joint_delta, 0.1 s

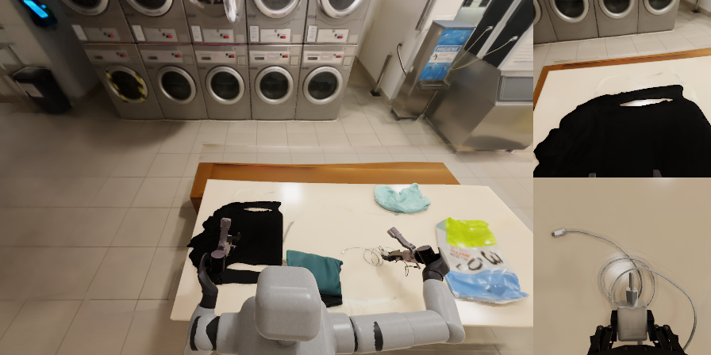R joints 28 80 -48 -55 43 18 54, 396 -608 127, 40 20 -90, 45 -89 0, 33. L joints 6 19 0 -125 -26 60 9, 470 240 217, 82 -8 -56, -11 -99 -2, 71. Camera -88 53 1289, 67 0 -74, 0 -100 0

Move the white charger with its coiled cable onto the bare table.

R394521472508601428435488
